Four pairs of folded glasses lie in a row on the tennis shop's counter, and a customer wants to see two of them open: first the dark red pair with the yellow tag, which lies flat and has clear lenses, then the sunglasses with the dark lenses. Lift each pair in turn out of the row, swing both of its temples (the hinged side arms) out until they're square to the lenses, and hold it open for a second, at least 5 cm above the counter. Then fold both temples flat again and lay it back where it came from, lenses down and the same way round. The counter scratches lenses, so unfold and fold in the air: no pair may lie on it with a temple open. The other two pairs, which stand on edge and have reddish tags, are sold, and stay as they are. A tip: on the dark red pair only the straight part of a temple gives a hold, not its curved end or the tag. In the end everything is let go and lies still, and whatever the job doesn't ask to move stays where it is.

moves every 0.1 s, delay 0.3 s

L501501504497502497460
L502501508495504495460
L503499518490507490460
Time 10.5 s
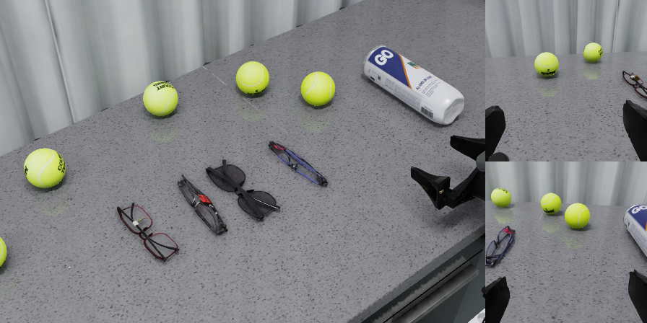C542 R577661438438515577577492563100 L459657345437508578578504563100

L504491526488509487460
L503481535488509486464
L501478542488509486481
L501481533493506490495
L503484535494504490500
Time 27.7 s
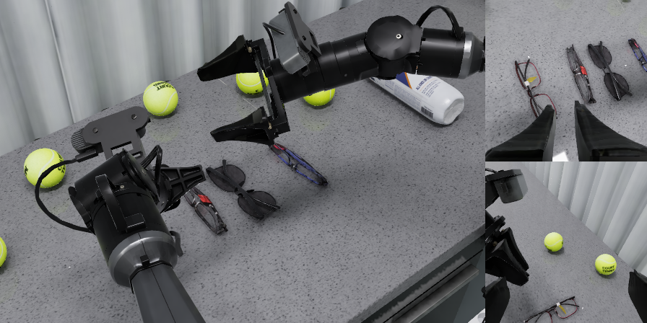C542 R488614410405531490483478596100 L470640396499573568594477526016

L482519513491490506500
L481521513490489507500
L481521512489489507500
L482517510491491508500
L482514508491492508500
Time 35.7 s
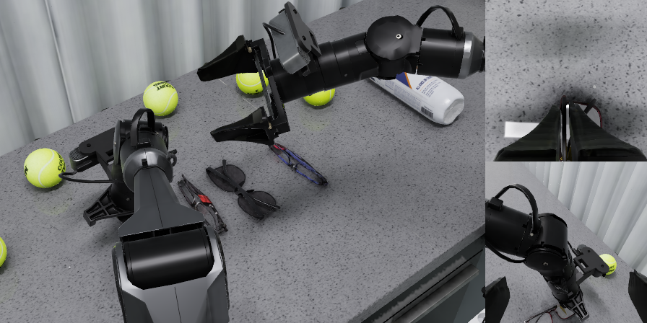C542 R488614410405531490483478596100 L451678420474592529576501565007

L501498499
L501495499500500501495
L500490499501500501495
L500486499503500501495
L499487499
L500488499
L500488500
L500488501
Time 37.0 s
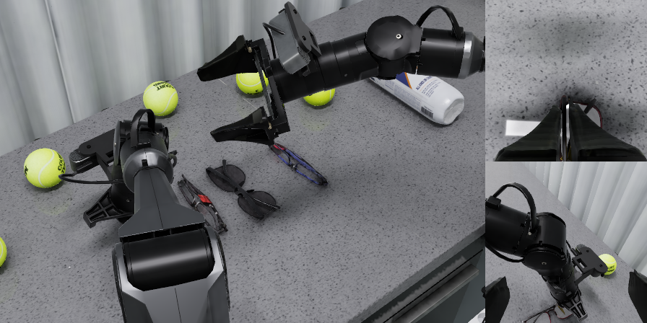C542 R488614410405531490483478596100 L451678419474592528576502565006

L499497502
L500499502
L500499502
L499499502
L499499502
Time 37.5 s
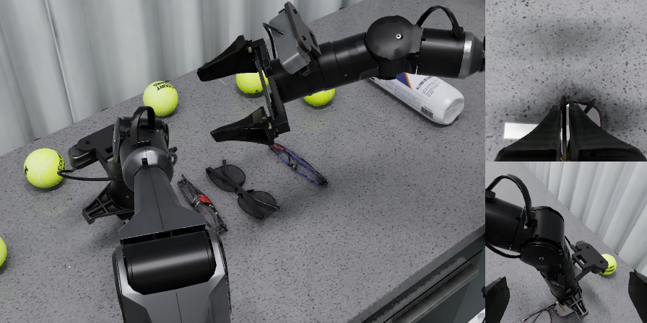C542 R488614410405531490483478596100 L451675419473591530576501565006

L500499502
L500499502
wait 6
L500505500498500500495
L500509500
L500512499497500499495
L500514499496499499495
L500513499496500499495
L501509498497500499495
L501507497498500499514
L501506497498499499511
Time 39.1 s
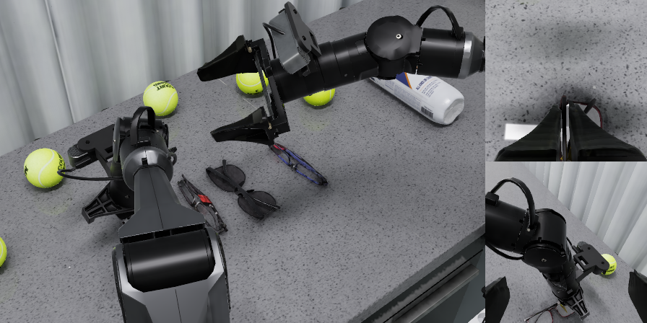C542 R488614410405531490483478596100 L450676420473591530576501565006

L501506497498499499507
L501506497
L501506497
L501505497
L500501498
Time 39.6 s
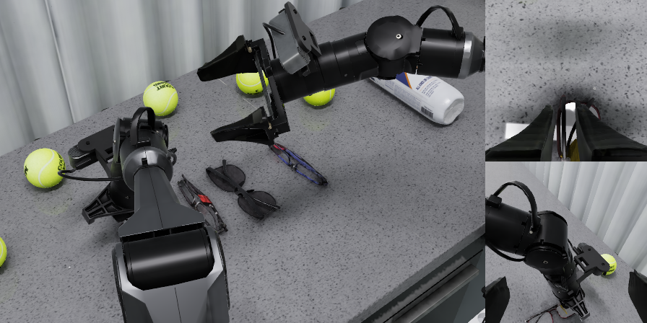C542 R488614410405531490483478596100 L450677420473592529576502565017

L500497499500500500500
L499495502503500503500
L497494506506500505500
L496495508508500506500
L498495508509501507500
L500497506507501505500
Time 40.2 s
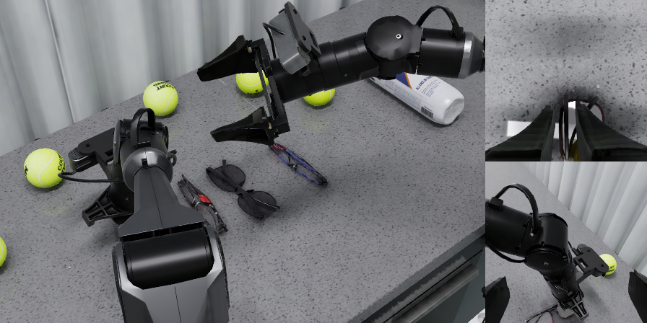C542 R488614410405531490483478596100 L450678419473592528575503566017

L502500505504501503500
L503501503
L503502502
L503502502
L503502501
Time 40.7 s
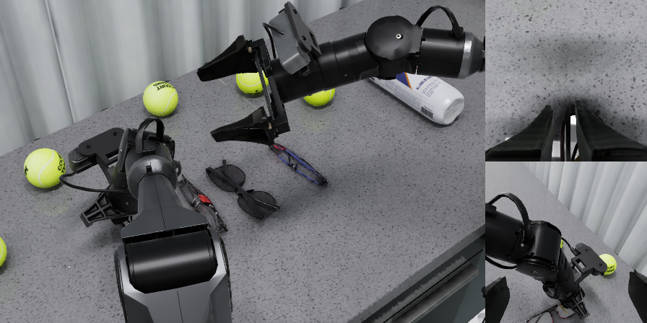C542 R488614410405531490483478596100 L448678421466587535575502566017

L503502501
L504502501
L504502501
L504502501
L503502500
L503502500
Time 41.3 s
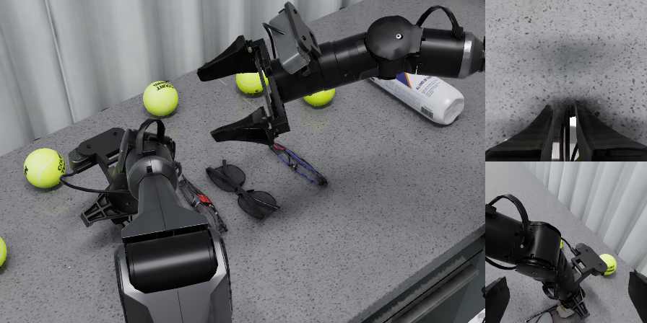C542 R488614410405531490483478596100 L448678422466587536575502566017

L503502499
L502502499
L502502499
L501501499
hold
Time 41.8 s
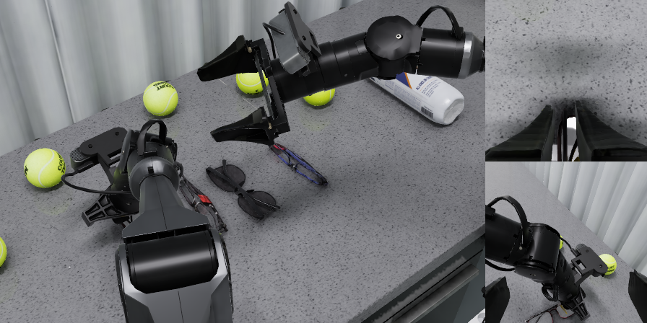C542 R488614410405531490483478596100 L448678422465586537575502566017

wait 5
L500501499500500500483
L500501499500500500483
L498501498
L498501498
L498501499
L498501499
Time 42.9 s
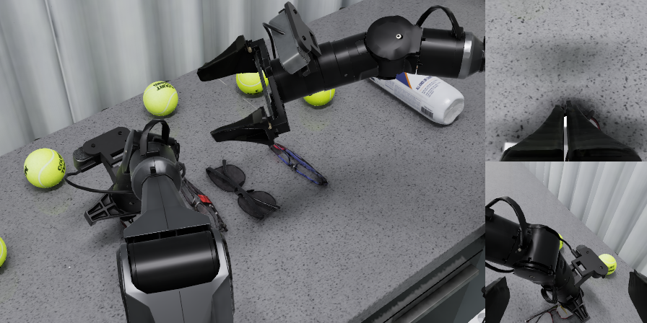C542 R488614410405531490483478596100 L449678422466586537576502565002

L498498499
L498495499501499500499
L498491499
L498486499503499500499
L498487500
L498488501503499500499
L498488503503500501499
L498487504503500501499
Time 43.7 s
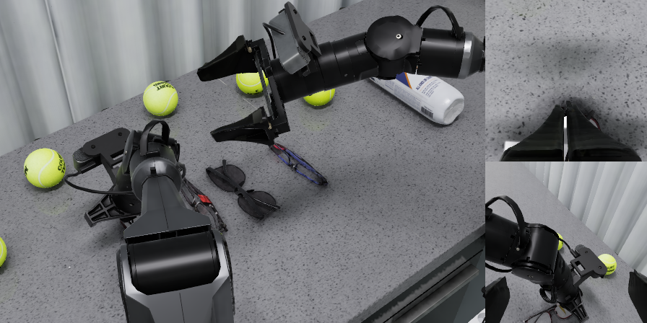C542 R488614410405531490483478596100 L450678422466587537576502565002

L498488504503500501499
L498487504503500501499
L498488504504500501499
L498488505504500501499
L499490505503500501499
L499494505
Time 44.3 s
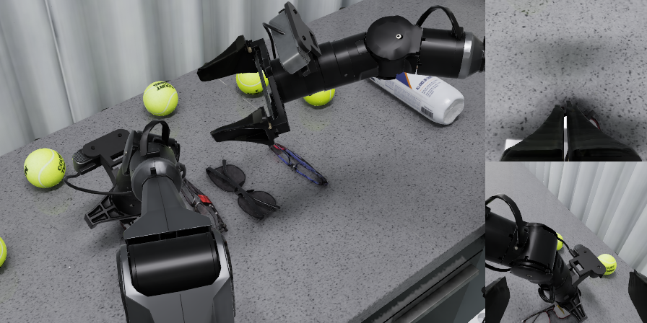C542 R488614410405531490483478596100 L450678421466587536575503566002

L499497503
L499499501
hold
hold
L500495501502501498499
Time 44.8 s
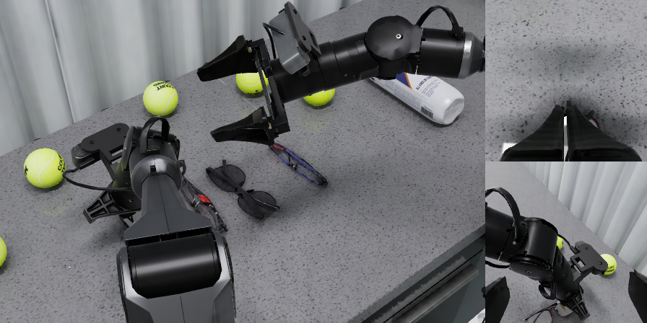C542 R488614410405531490483478596100 L449675421466586538575501566002

L500490500504502496499
L503476498509504492499
L505465496513506488499
L508460493515507486499
L510460493516507486499
L510473496511505489499
L511474497512505489499
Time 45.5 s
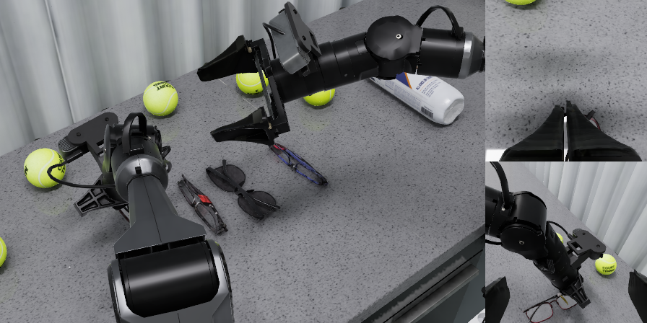C542 R488614410405531490483478596100 L449666421474584548577489562002

L512471495514505487499
L512478497511505489499
R500500498503499499500 L512475496513505488499
R500501496505499497500 L513472495514505485499
R500502495509498493500 L516469494517506483499
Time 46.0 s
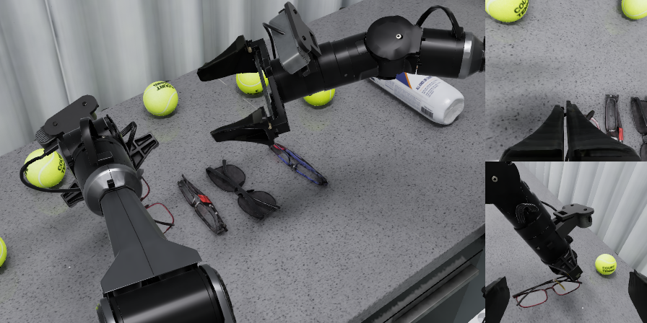C542 R488614410405531490483478596100 L452651417489577563579468552002

R500500493512497491500 L516466495518506481499
R500500493514498490500 L517468497519507481499
R500500494515500489500 L517469498519507480499
R499500491515501489500 L517470498519507479499
R498500489515502490500 L517470499520508479499
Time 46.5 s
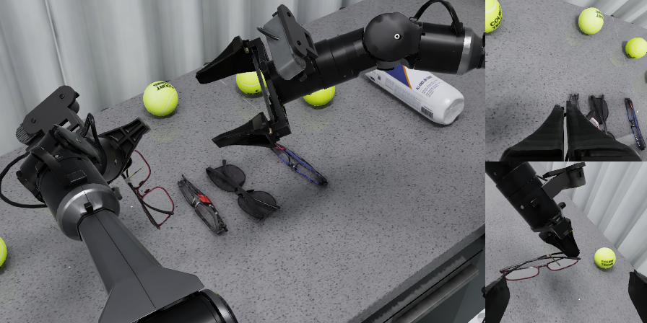C542 R488615409409539491478471593100 L455638413505564577576448539002

R497500482516502491500 L517470499521508479499
R496498479515502493500 L516471500521508479499
R496495485512502496500 L514476502517506482499
R496494487510502499500 L512480503513506484499
R496493490509503500500 L511483504511505486499
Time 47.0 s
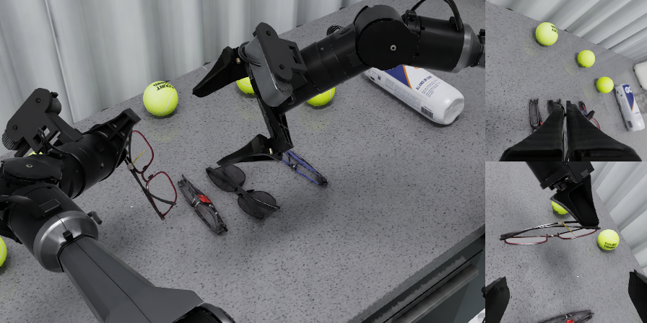C542 R488619403418557499470458586100 L458628410519543588568429520002

R496491490509502501500 L512485503510506486499
R496490492509502502500 L511487503509505487499
R496490494508501503500 L511487503509505487499
R496489498507501503500 L510488504508505487499
R496488498507502503500 L510488504507505488499
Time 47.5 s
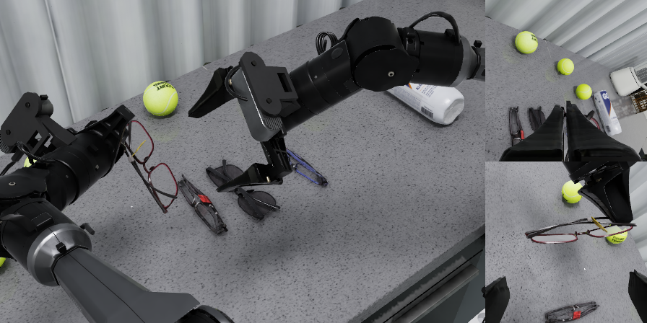C542 R488621395423564505467454582100 L458624410523533592564424511002

R497488498508502503500 L510489504506505488499
R497488497508503503500 L510490504506504489499
R497488499508502504500 L510490504506504489499
R497488502507502504500 L509490504506504489499
R497487505506501505500 L508490504506504490499
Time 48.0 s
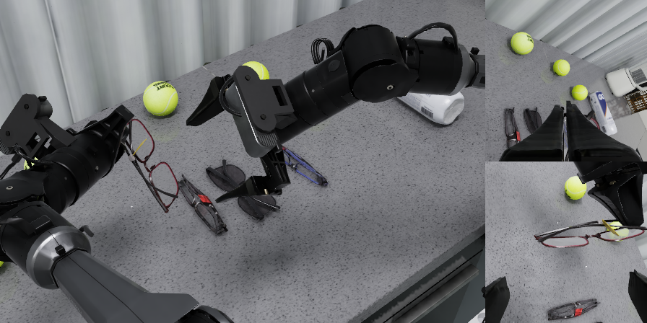C542 R488622391426566509466451580100 L459623409524530592563423509002

R497486506505501505500 L505492504505503491499
R497486506505501505500 L502495503503501493499
R497486506505501505500 L500497502502500495499
R497488505505500505500 L500498501
R498491504503500504500
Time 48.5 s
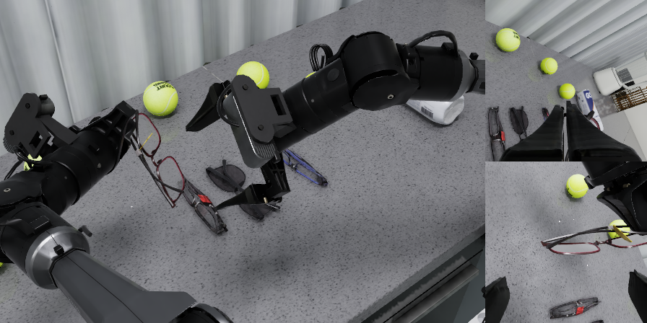C542 R488622390426567511466450580100 L461621410529525592558419504002

R498493502502500503500
R499496500
R500497500
R501497500
hold
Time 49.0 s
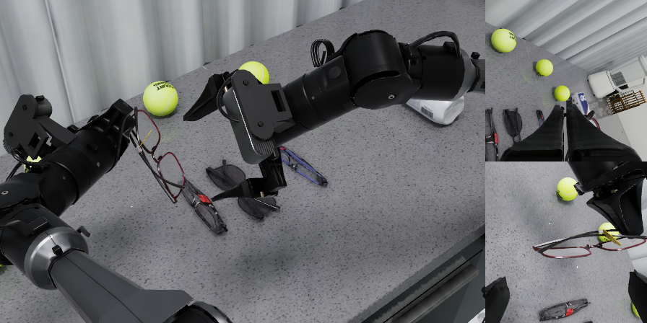C542 R487620391424564514469445578100 L461620410530522593555416503002

hold
hold
hold
hold
hold
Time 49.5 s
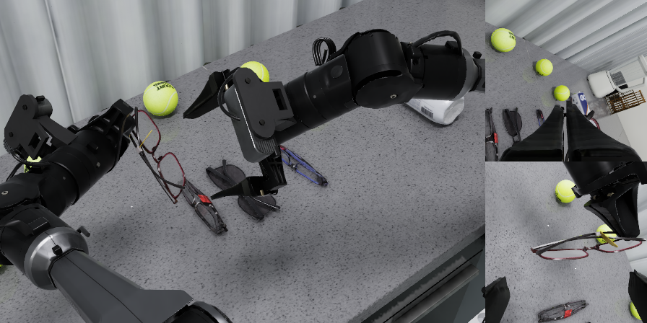C542 R487619391423563514469445578100 L461620410530522593555416503002

R491503490
R483504480
R476506473
R474511471
R473522482
R473530492
R481525500
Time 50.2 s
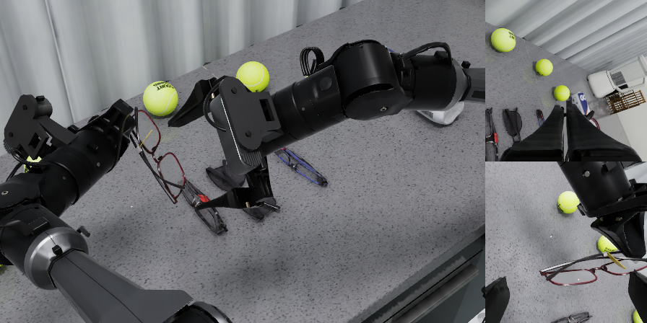C542 R482619384422561513470444577100 L461620410530522593555416503002

R493516507
R505510515
R511509528504502504500
R513507538506504508500
R510503534506504508500
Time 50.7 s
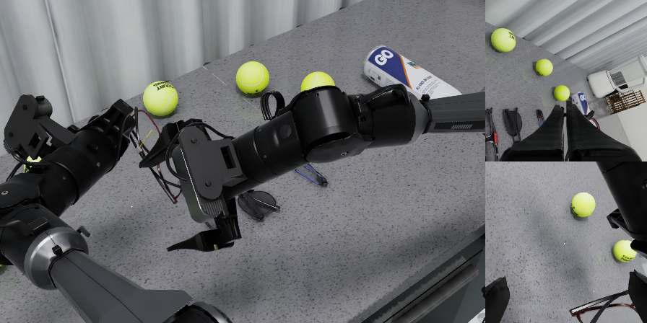C542 R474630380424564513468445577100 L461620410530522593555416503002

R503500537506505509500
R498499540507505510500
R497498539506505509500
R493496535506506508500
R491494529505506507500
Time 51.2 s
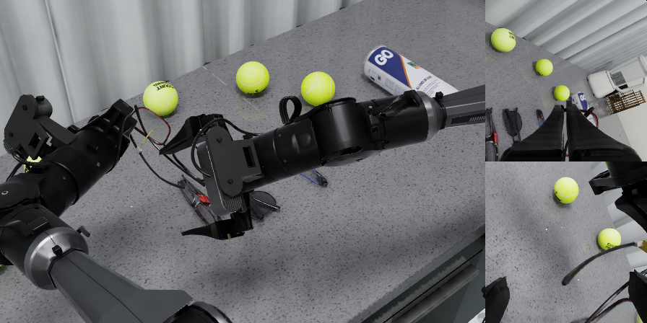C542 R478634392419556520475438574100 L461620410530522593555416503002

R491493526504506506500
R491498523504506504500
R493502521503506502500
R494502518503506501500
R495500517503505501500
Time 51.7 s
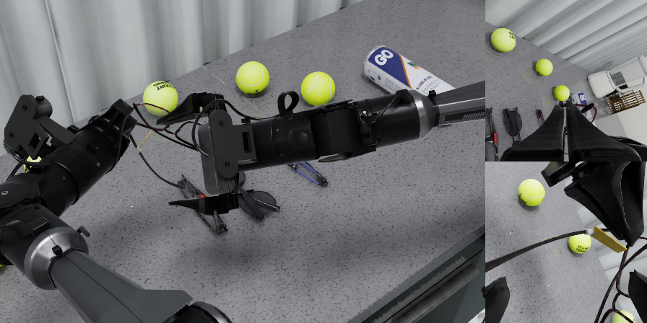C542 R474631402414544527487431571100 L461620410530522593555416503002

R495498517503505501500
R495496518502506501500
R495495519502506501500
R496496518502506501500
R499497516502506500500
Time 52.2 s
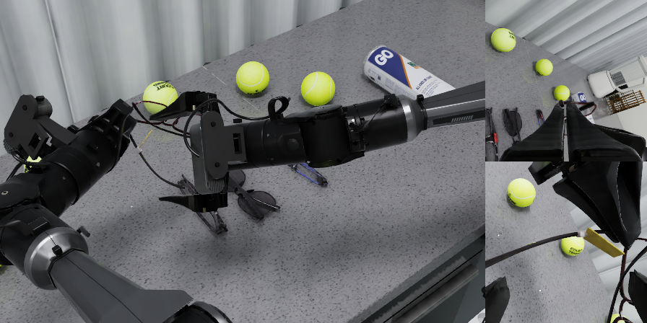C542 R471632405413540529490429569100 L461620410530522593555416503002

R500497514502505500500
R502497514502505500500
R502498514501505499500
R502498513501505499500
R502498513502505499500
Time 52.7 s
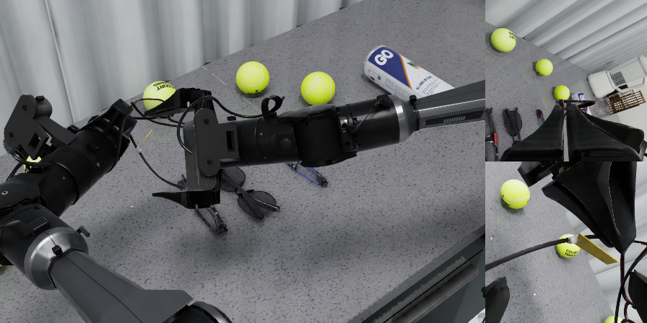C542 R469631406413539530492428569100 L461620410530522593555416503002

R503499512501505499500
R503500510501504499500
R502500507
R501500503
R501500502
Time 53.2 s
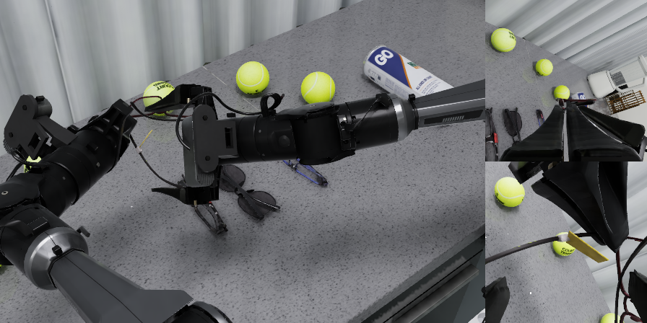C542 R469631407414539532493428569100 L461620410530522593555416503002

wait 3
R498501503
R495503505499502500500
R493507505
R492511505
R492513504 L502500500
R491512503 L502500500
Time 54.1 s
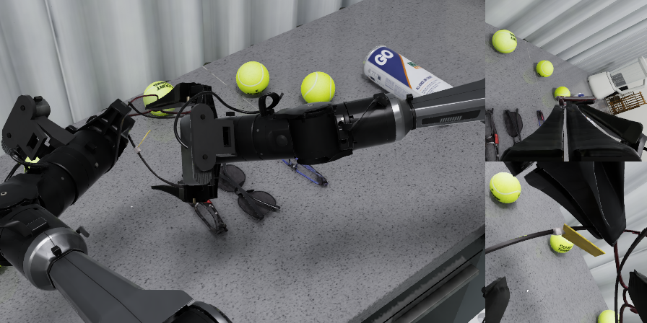C542 R469631409415539534494427568100 L460620410529522593555416503002

R492509503499499500500 L502500500
R493506502498498500500 L503499500
R498504498497496498500 L504498500
R502503495495495496500 L505498500
R512506488493494491500 L505498500
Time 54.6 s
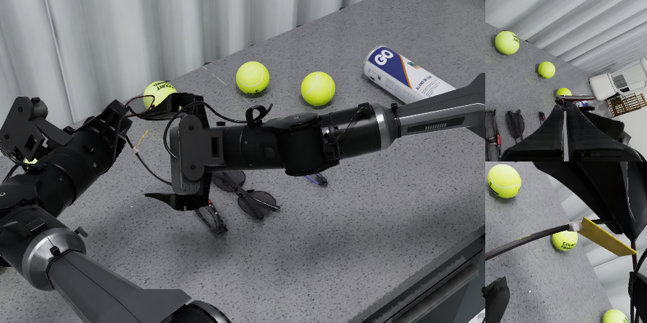C542 R466636410416540536495427568100 L459621410528523593554416504002

R519507480492492488500 L503498500
R528508472491492486500 L497499501
R533510469490492486500 L494498501
R525507473492494491500 L494498501
R525512477493494491500 L494499501
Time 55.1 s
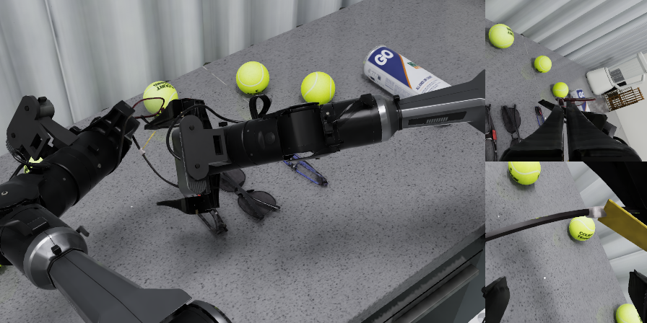C542 R470640409420553530483433572100 L462621410532523592554416502002

R525515481494495492500 L495499501
R526516483495495492500 L496498500
R517511485496495496500 L497498500
R513510488497496497500 L498498500
R511510490497496498500
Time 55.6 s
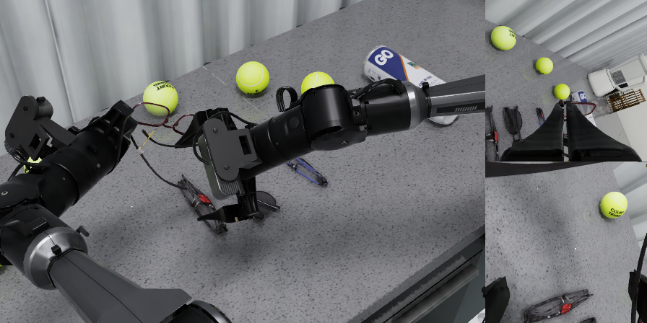C542 R481643405429566524471442576100 L461621410531523592554416503002

R511511491497497498500
R510512493496497498500
R508512493496498498500
R505510493497498499500
R505511494497498500500
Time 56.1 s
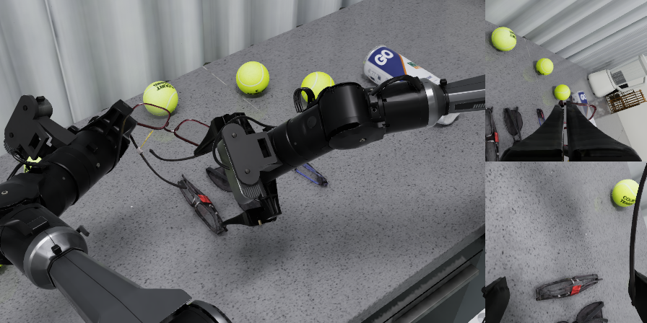C542 R489646405433571522466444576100 L461621411530523593555416503002

R506513495496498500500
R507514497496499499500 L498500500
R505514497496499499500 L497500500
R503513494496499499500 L498500500
R499508491497498501500
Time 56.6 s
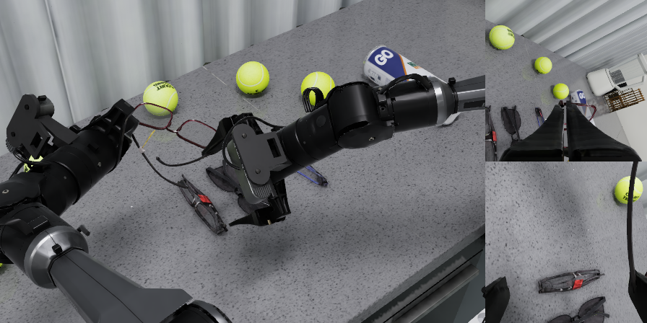C542 R492646405433571521465444575100 L462621411531523592554416502002

R497504490497498502500 L504501499
R496503490497498502500 L504501499
R496502490497497502500 L504501499
R496501490497497502500 L503501499
R496501492498498502500 L503501499
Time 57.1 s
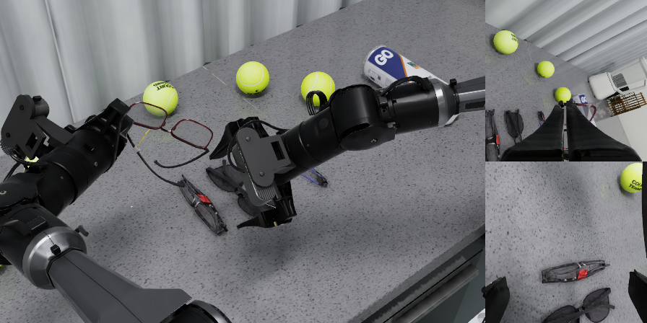C542 R494650407435573522465446576100 L460620411529523593555416503002

R498500494 L502501499
R499500496 L502501499
hold
hold
hold
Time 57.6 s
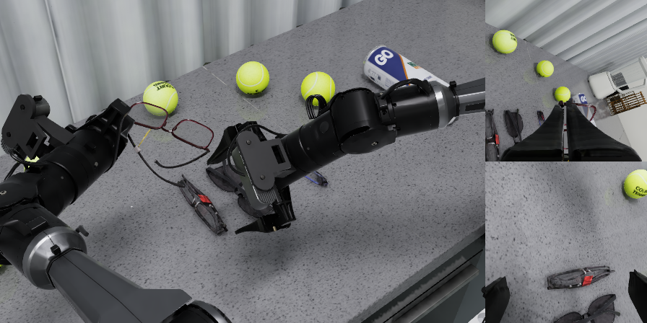C542 R493650405434572519464447577100 L460620411529522593555416503002

hold
R507492499
R515484497
R514474498501499501500
R510470499501498502500
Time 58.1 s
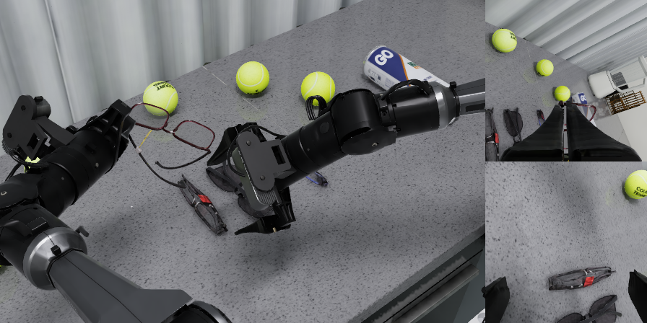C542 R493650404433572519464447577100 L461621410530523593555416503002

R491473497501497505500
R474476494501496508500
R469483493501496508500
R463486491501495509500
R461486491502495509500
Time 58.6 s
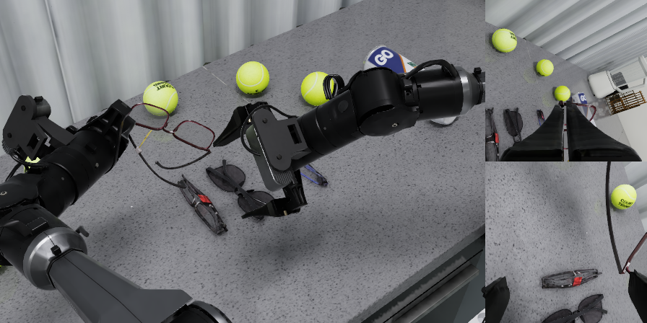C542 R495640403430569518465445576100 L461621410530523593555416503002

R468487492502495508500
R477489505502497505500
R485491515502498503500
R490492516
R489492515500500503500
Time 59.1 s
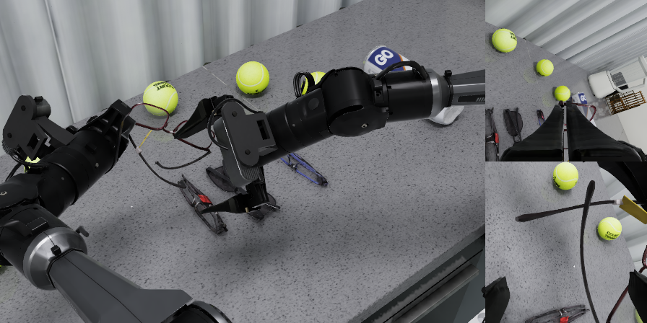C542 R482635400421560514468441574100 L461621410530523593555416503002

R488491513500500504500
R487490513500500504500
R489490512500500503500
R490490509500500503500
R490490508
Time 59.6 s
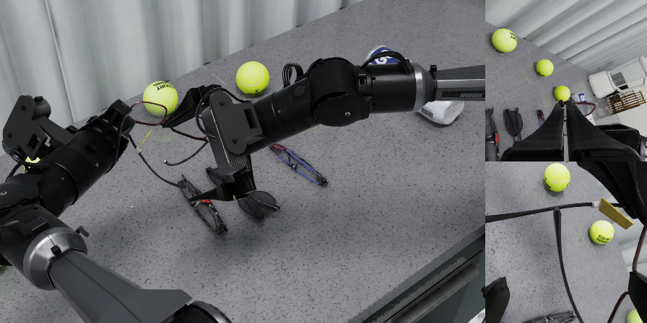C542 R478634405421559514468440573100 L461621410530523593555416503002

R491490507
R491490508
R494492507
R497493505
R498494504
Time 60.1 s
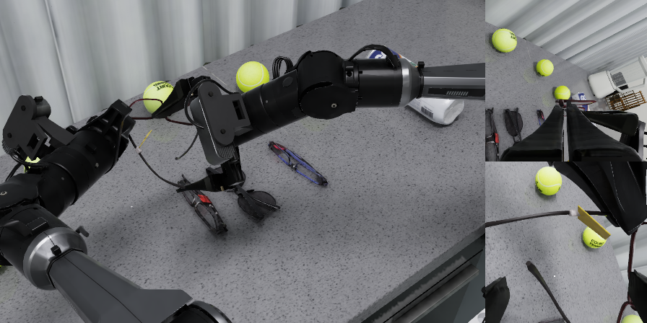C542 R474632408420558514469439573100 L461621410530523593555416503003

R499494504
R499493504
R499493504
R499494503
R500496502
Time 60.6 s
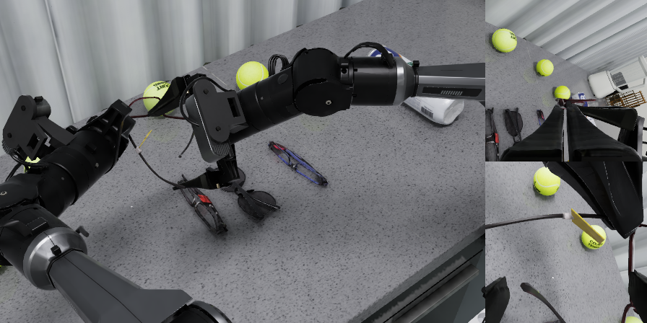C542 R473632408420558514469439573100 L461621410530523593555416503003

R500498501
hold
hold
hold
R499504492498503500500
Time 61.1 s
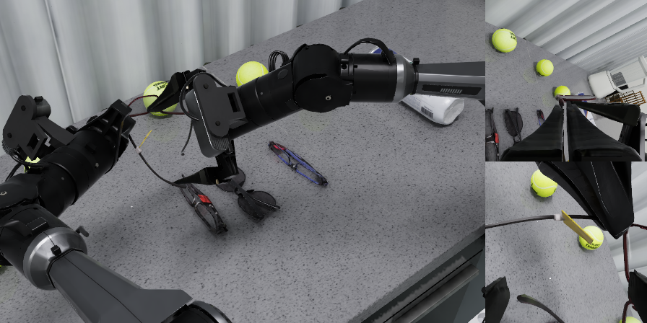C542 R473631409419557514469439573100 L461621410530523593555416503003

R498509483496506499500
R501521476496506497500
R505532473499503493500
R513534477500501491500
R518533482502500490500
R526531489502500490500
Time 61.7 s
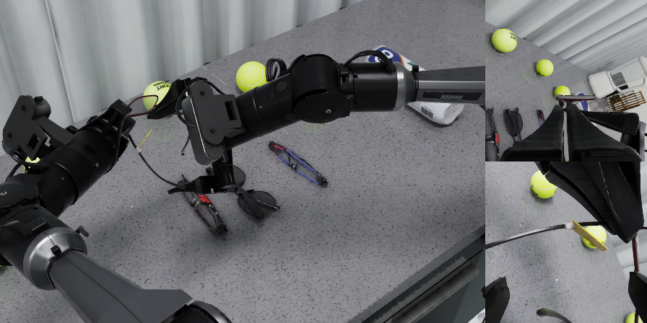C542 R472632406420557516474441576100 L461621410530523593555416503003

R531526493502500491500
R525515497502500494500
R523514501502501494500
R522515504502501494500
R523517506502500493500
